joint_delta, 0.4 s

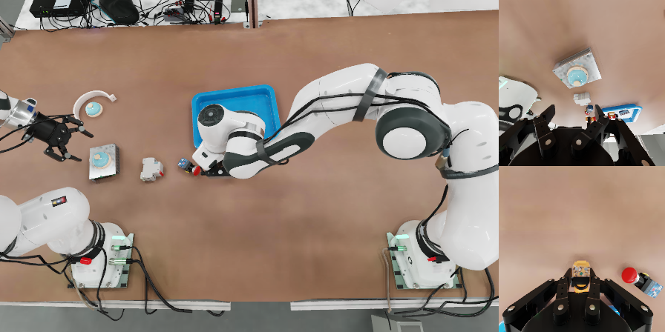R joints 41 46 31 -93 -26 131 -99, 253 107 35, -4 1 -100, -2 100 1, 40. L joints 26 -11 3 -153 -28 112 -29, 296 574 151, -15 -58 -80, 97 -25 0, 88. Camera -144 -28 1029, 38 5 -92, 0 -100 -6

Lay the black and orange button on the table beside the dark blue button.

R524522480529482496517460 L500501500505502496498499
